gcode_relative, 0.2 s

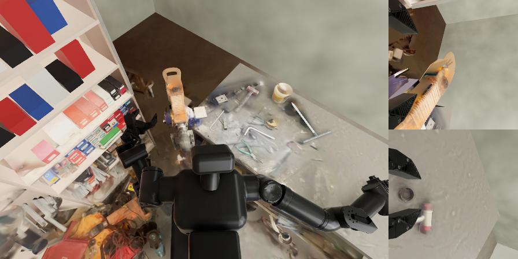R 80 -963 68, 20 -68 -71, -96 -28 0, 56. L 480 322 220, 92 -29 -28, -30 -96 1, 103. Camera -158 48 1218, 46 1 -89, 0 -100 -1

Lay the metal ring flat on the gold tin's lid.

T1 G91 G1 X2.3 Y-0.5 Z-28.3 A0.0 B0.0 C0.0 S56.4
